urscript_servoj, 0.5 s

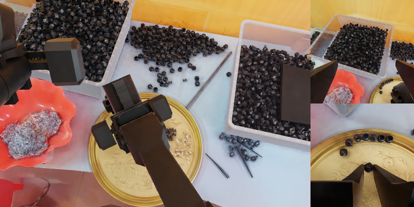R joints 38 106 66 -24 0 0, 335 108 38, 35 27 -90, 61 -79 0, 11. L joints 16 73 84 -52 1 1, 341 243 316, 73 19 -65, 24 -97 -1, 86. Camera 166 6 657, 34 7 -94, 20 -98 0
servoj([0.6629, 1.8526, 1.1458, -0.4111, 0.0021, -0.0025]) # right
rq_move(222) # right
servoj([0.2776, 1.2754, 1.4603, -0.8994, 0.0180, 0.0261]) # left
rq_move(0) # left

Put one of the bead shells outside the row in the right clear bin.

servoj([0.4366, 1.8256, 1.3152, -0.6255, 0.0059, 0.0058]) # right
rq_move(235) # right
